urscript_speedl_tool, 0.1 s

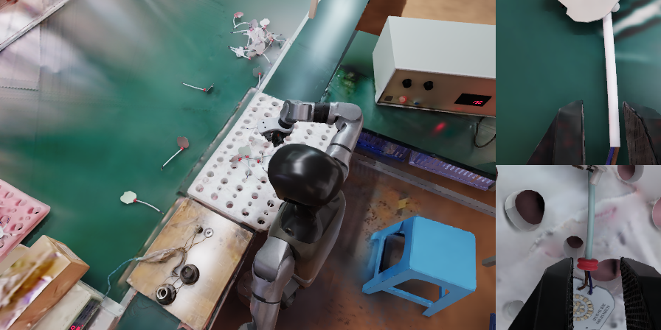R 92 870 615, -26 96 -6, -21 0 98, 16. L -271 962 -87, -68 73 -2, 29 30 91, 14. Camera 983, 0 86 52, 100 0 0

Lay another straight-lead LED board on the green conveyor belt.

speedl(in_tool([0.000, 0.000, 0.000, 0.00, 0.00, 0.00]), a=5) # right
rq_move(207) # right
speedl(in_tool([0.012, -0.001, 0.003, -0.02, 0.03, -0.01]), a=5) # left
rq_move(208) # left
